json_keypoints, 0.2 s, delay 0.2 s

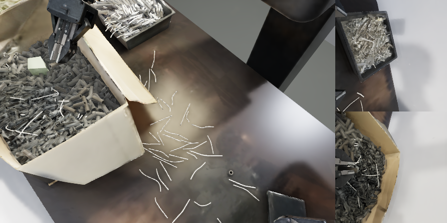R 391 -237 188, 76 30 -58, 36 -93 -1, 9. L 359 335 142, 79 -22 -58, -28 -96 -2, 107. Camera 458 180 620, -31 -34 -89, -75 67 0
{"right": {"points": [300.7, -272.9, 258.2, 386.1, -223.3, 188.5, 396.8, -250.6, 188.3]}, "left": {"points": [265.2, 361.4, 211.6, 341.9, 274.7, 140.8, 377.1, 396.2, 143.3]}}

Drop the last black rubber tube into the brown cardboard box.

{"right": {"points": [337.4, -292.2, 227.2, 411.7, -241.6, 146.9, 421.0, -259.4, 146.9]}}
